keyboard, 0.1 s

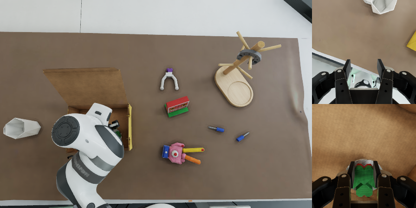R -193 713 -6, 1 100 -1, 91 0 41, 31. L -541 508 -155, 0 100 0, 91 0 41, 55. Camera 751, 2 99 15, 100 -2 0

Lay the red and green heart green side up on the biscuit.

R> f1 x31
